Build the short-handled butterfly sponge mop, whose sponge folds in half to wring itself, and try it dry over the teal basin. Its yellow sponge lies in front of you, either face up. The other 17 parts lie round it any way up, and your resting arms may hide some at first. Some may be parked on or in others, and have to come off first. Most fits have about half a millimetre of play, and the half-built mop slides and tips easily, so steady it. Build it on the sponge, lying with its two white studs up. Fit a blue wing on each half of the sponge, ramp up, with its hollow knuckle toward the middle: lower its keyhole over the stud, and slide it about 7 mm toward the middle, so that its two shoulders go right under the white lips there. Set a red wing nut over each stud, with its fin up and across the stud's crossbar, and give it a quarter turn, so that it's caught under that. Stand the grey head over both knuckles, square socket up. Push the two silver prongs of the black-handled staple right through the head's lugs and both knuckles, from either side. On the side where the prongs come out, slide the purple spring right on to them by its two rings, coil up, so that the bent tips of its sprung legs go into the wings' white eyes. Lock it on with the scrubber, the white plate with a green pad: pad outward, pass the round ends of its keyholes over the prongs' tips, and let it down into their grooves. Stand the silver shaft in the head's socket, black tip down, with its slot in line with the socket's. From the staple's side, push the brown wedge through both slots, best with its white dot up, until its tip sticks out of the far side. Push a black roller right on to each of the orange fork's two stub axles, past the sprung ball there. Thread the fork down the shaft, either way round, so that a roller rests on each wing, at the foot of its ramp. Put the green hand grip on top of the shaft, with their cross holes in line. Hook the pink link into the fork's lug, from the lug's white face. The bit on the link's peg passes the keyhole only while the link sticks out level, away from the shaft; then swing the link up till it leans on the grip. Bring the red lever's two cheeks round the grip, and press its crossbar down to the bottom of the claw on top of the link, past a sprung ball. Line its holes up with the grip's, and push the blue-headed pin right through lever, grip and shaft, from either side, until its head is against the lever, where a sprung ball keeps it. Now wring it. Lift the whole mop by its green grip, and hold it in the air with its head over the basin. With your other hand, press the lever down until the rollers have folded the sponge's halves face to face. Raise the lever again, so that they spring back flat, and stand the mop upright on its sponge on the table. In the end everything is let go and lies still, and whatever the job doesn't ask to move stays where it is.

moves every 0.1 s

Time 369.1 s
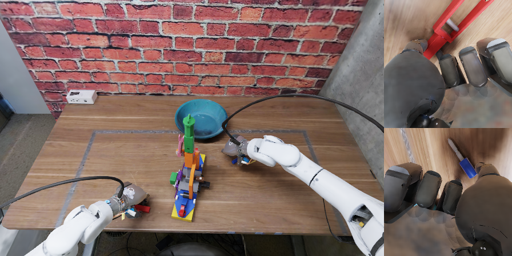C549 R547717398525595517555501416036e603635293 L452722344500600501516499599018e380638245

R502509503
R502508502
R501507502
R500504501
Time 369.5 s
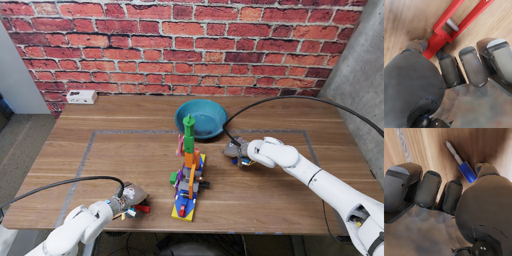C549 R548720399525595517555501416036e602636294 L452722344500600501516499599018e380638245

R500503500
R500503500
R500505500500500499486
R499506500500500499486
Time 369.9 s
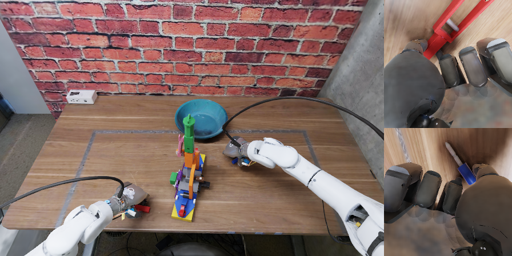C549 R548721399526595517555501417025e602636294 L452722344500600501516499599018e380638245

R499505499499500500495
R500504499
R499502500500500500479
R499502500500500500479
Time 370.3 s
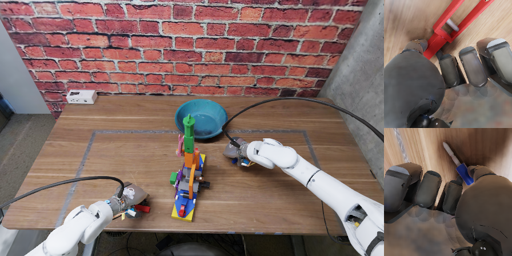C549 R548722399525595517555500417013e601636294 L452722344500600501516499599018e380638245

R499502499500500500490
R499502499500500500490
R499502499499500500490
R500502499
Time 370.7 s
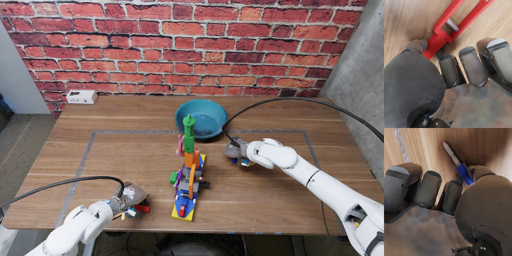C549 R548722399525595517555501416013e601636294 L452722344500600501516499599018e380638245

R499501499
R499502498
R499502498
R499502499
R499502499
R499502498
R500501498
R500492498 L500485500
R499482498 L500471500
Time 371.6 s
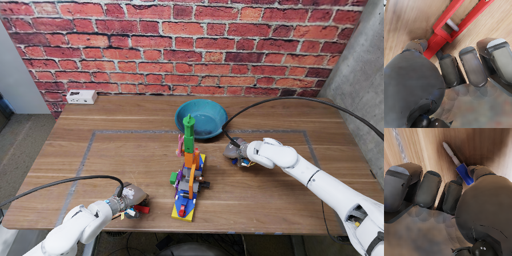C549 R548722398526595516555499416013e602636294 L452722344500600499516501599018e380637245

R495472494502498503490 L502456509499500490490
R491467489504496507490 L504451514498500479490
R484470476506492511490 L498449521499500475490e498496491
R477474467507489513490 L495452521498499473490e503508494
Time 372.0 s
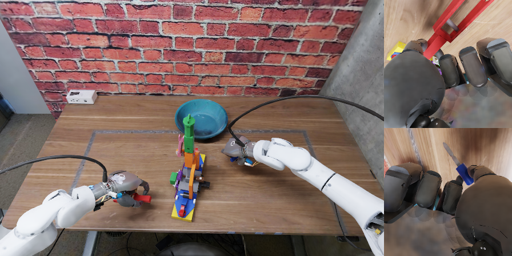C549 R543709392513596524561511422013e610632287 L456701347531595493518502598018e377631244

R473472463507487514490 L496452522497498471490
R472469463507487515490 L497452524497498471490
R472464463508487515490 L498451524498499471490
R473464462508487514490 L500453523498499471490
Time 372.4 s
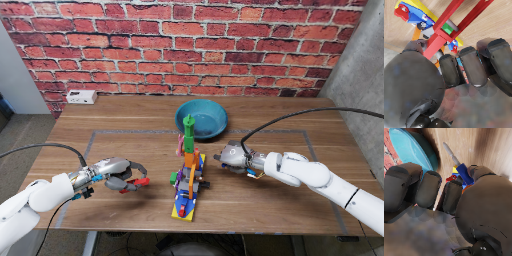C549 R530696377487593536570534437013e619627275 L457682353568572487517502598018e379636246

R473462462508487513490 L501455522497499471490
R473461462508487512490 L503455521497500471490
R472460462508487511490 L504454520497500470490
R472461462508487510490 L505453520497499470490
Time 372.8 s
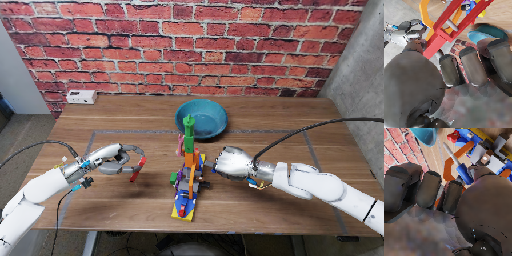C549 R519680362465584542573553456013e624621268 L458664360592536483517502598018e385645253

R472461461508487510490e506493485 L505454519496500470490
R472462460508486509490e504496487 L506454518496500470490
R470464460507486509490 L507454518497500470490
R469465461507486508490 L507454517497500470490
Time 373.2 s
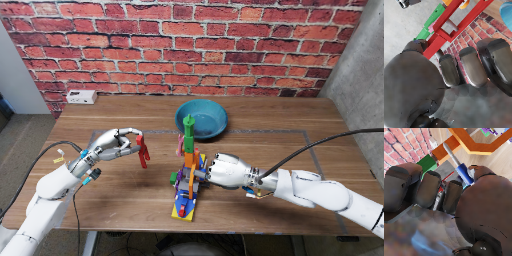C549 R508666349448575542572565474013e626619264 L459648366598498482518502598018e393653257

R468471472505488506490 L508454517496500470490
R468477484504490505490 L508453517496500470490
R474485502503495503490 L509452515497501470490
R480493514e484529515 L509452514497501470490
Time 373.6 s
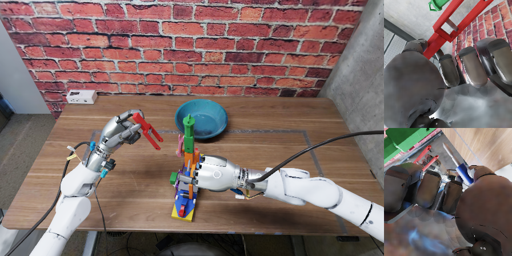C549 R495658342438569538570570487013e623624268 L461628373586452485518502598018e405662261

R489498513e489521509 L513459511498501475490
R496496507 L518466507498501481490
R501499502 L522480502499500489490
L524490497501500496490
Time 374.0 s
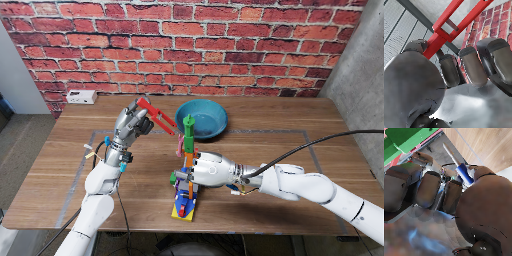C549 R493657344438568538570571488013e621629269 L468619376574434487518501598018e414667262

L515496497e503501503
L505496499e498499503
L501495500
L500496500
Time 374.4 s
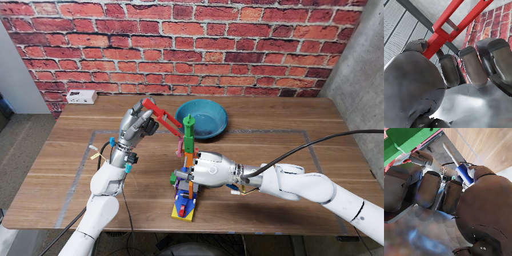C549 R493657344438568538570571488013e621629269 L471618375574434487518501598018e415667262

L500496500
L500496500
L500496500
L500496500
L500497500
hold
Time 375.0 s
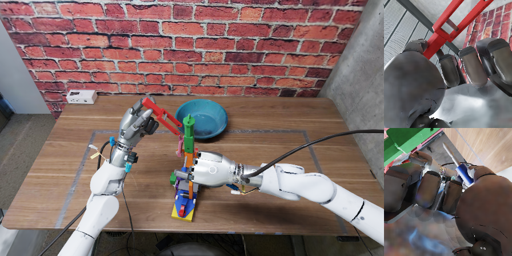C549 R493657344438568539570571488013e621629269 L471618375573434487518500598018e414667262

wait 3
L502500500
L504500499
L506500498499500501490
L507500498
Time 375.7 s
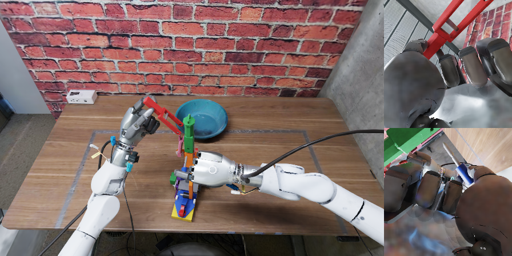C549 R493657344438568539570571488013e621629269 L472617375574434487518501598018e414667262

L507502498
L508503498
L508503498
L508503498
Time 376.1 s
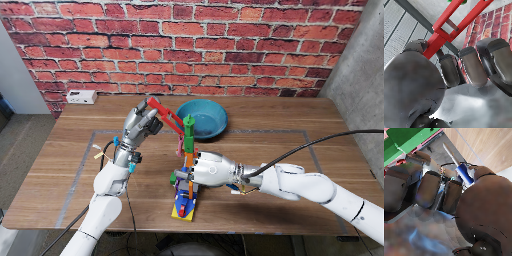C549 R493657344438568539570571488013e621629269 L475617374574434487518501598018e415667262

L508503498
L508502498
L508502498
L508502498
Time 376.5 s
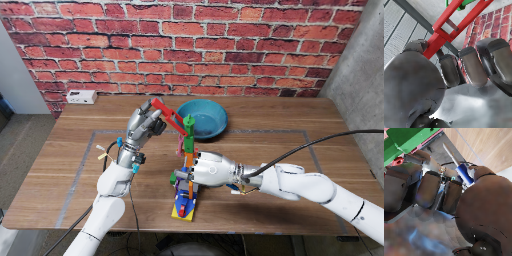C549 R493657344438568539570571488013e621629269 L478617374574434487518501598018e416668262

L506503499
L505504499
L503505499
L502506500
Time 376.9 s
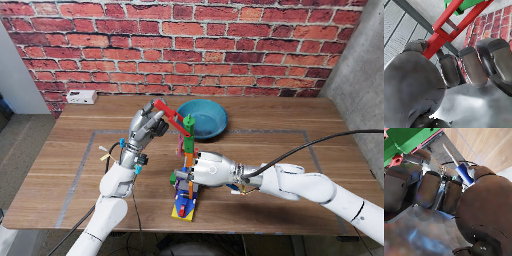C549 R493657344438568539570571488013e621629269 L479618373574434487518501598018e417668262

L501506500
L502507500
L502507500
L502507500
